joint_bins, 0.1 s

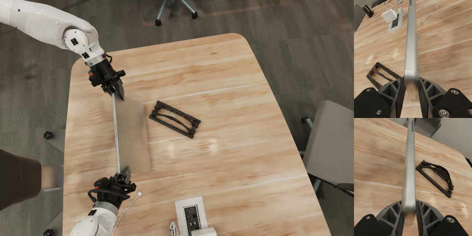R joints 27 -39 -53 -119 53 -1 7, 384 -22 167, 27 71 -65, 92 1 39, 14. L joints -61 -18 94 -101 -42 -29 -34, 384 266 164, 29 -70 -65, -91 0 -40, 14. Camera 566 -44 971, 4 24 -97, 99 -14 1

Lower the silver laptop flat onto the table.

127 130 125 122 119 129 118 0 114 128 147 123 137 124 141 0
